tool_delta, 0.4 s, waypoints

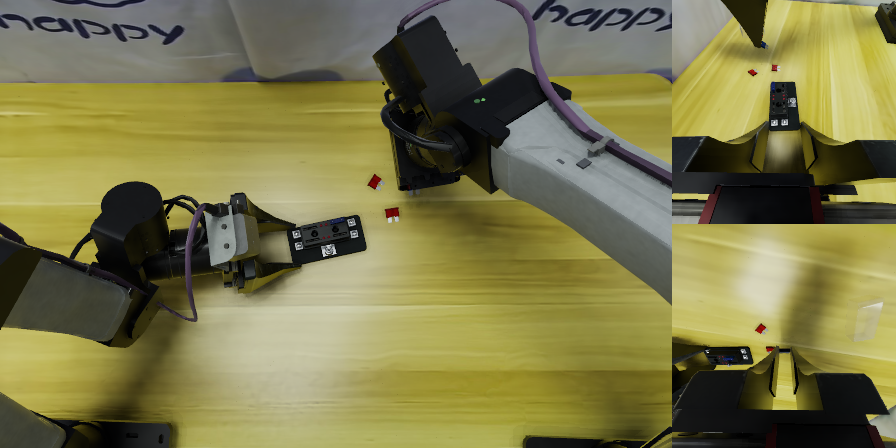R 95 578 204, -8 94 34, 98 2 18, 18. L -67 612 116, 96 24 17, 18 0 -98, 50. Camera 629, -1 97 23, 100 1 0

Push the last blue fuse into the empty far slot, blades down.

R543457472502549491486 L498498500503498500485
